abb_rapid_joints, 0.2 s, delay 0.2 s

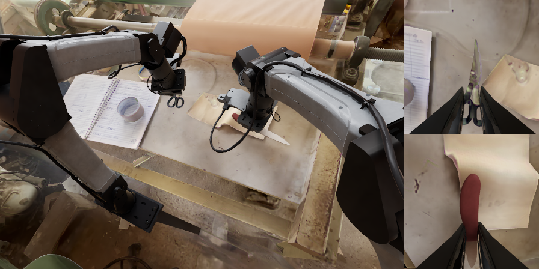R joints 46 136 119 -63 -3 -34, 341 52 54, 8 15 -98, 98 -16 6, 20. L joints -3 102 71 -45 -8 -22, 374 325 80, 25 13 -96, 36 -93 -4, 26. Camera 30 -38 571, 38 36 -85, 41 -89 -20
T_ROB_R: MoveAbsJ [46.4,136.4,119.4,-63.2,-2.9,-34.1], vmax, fine, tool0;
T_ROB_R: g_MoveTo 19.6;
T_ROB_L: MoveAbsJ [-2.8,101.5,71.0,-45.4,-8.1,-22.4], vmax, fine, tool0;
T_ROB_L: g_MoveTo 26.2;

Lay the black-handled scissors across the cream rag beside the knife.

T_ROB_R: MoveAbsJ [49.4,135.1,120.1,-57.3,-3.9,-54.5], vmax, fine, tool0;
T_ROB_R: g_MoveTo 14.1;
T_ROB_L: g_MoveTo 20.1;
